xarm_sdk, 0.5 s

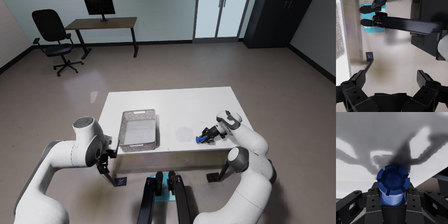R 657 -309 25, -13 75 -65, -99 -17 -1, 34. L 327 259 321, 1 1 -100, -100 -3 -1, 85. Camera -55 -58 1075, 70 1 -71, -2 -100 -3
right.set_servo_cartesian([656.8, -309.2, 25.2, -179.5, 49.4, -79.7])
right.set_gripper_position(338)
left.set_servo_cartesian([327.0, 258.8, 321.2, -179.7, 0.6, -88.2])
left.set_gripper_position(850)

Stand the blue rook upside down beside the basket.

right.set_servo_cartesian([656.1, -309.8, 25.2, -180.0, 48.9, -79.9])
right.set_gripper_position(704)
